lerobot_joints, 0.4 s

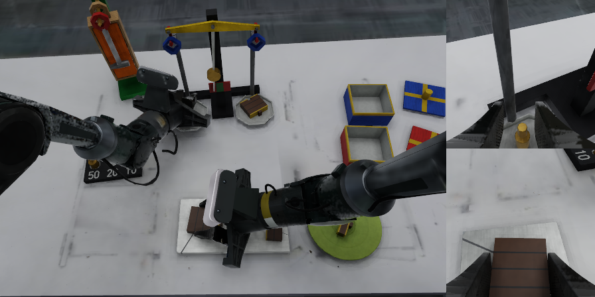R joints 47 112 -38 -48 -37 16, 203 59 29, 13 78 -61, 99 -17 0, 46. L joints -23 122 -52 1 -41 -4, 469 102 53, 83 -35 -44, -39 -92 0, 25. Camera 17 -2 569, 52 5 -85, -2 -100 -7
{"right_j1.pos": 47.0, "right_j2.pos": 112.4, "right_j3.pos": -37.9, "right_j4.pos": -47.5, "right_j5.pos": -37.1, "right_j6.pos": 16.5, "right_grip.pos": 47, "left_j1.pos": -22.9, "left_j2.pos": 122.0, "left_j3.pos": -52.4, "left_j4.pos": 0.9, "left_j5.pos": -41.3, "left_j6.pos": -4.3, "left_grip.pos": 26}

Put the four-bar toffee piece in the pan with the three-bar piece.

{"right_j1.pos": 47.0, "right_j2.pos": 111.1, "right_j3.pos": -38.1, "right_j4.pos": -49.0, "right_j5.pos": -36.2, "right_j6.pos": 18.2, "right_grip.pos": 36, "left_j1.pos": -22.2, "left_j2.pos": 115.0, "left_j3.pos": -42.4, "left_j4.pos": 0.6, "left_j5.pos": -43.8, "left_j6.pos": -4.3, "left_grip.pos": 27}
